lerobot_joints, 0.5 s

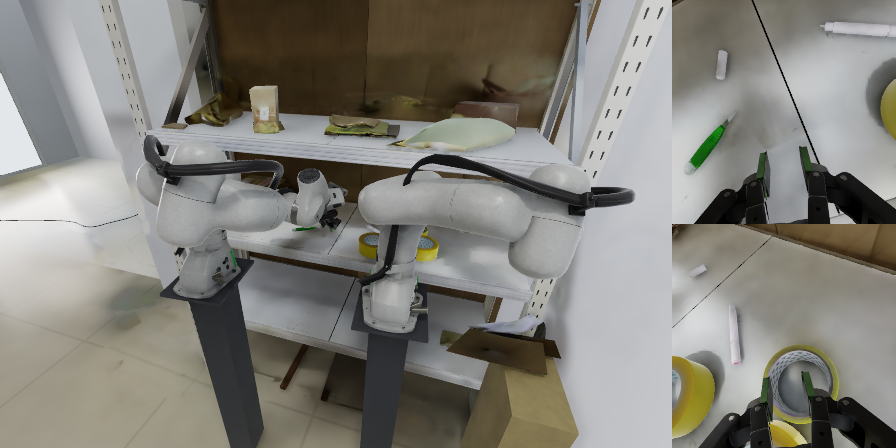R joints 46 -76 -115 -158 -67 150 -43, 384 -377 79, 46 57 -67, 67 -72 -15, 35. L joints 21 -72 -111 -152 -93 150 10, 289 -27 71, 57 -2 -82, -30 -94 -18, 36. Camera -785 -302 681, 86 19 -47, 22 -98 0
{"right_j1.pos": 46.0, "right_j2.pos": -76.0, "right_j3.pos": -115.0, "right_j4.pos": -158.1, "right_j5.pos": -66.6, "right_j6.pos": 150.3, "right_j7.pos": -43.2, "right_grip.pos": 40, "left_j1.pos": 21.0, "left_j2.pos": -71.7, "left_j3.pos": -110.8, "left_j4.pos": -152.5, "left_j5.pos": -93.5, "left_j6.pos": 150.4, "left_j7.pos": 10.0, "left_grip.pos": 41}

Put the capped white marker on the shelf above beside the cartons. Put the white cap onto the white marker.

{"right_j1.pos": 59.3, "right_j2.pos": -72.7, "right_j3.pos": -117.8, "right_j4.pos": -157.0, "right_j5.pos": -78.6, "right_j6.pos": 159.6, "right_j7.pos": -30.1, "right_grip.pos": 41, "left_j1.pos": 31.7, "left_j2.pos": -77.6, "left_j3.pos": -114.2, "left_j4.pos": -148.0, "left_j5.pos": -113.9, "left_j6.pos": 149.6, "left_j7.pos": 29.2, "left_grip.pos": 42}
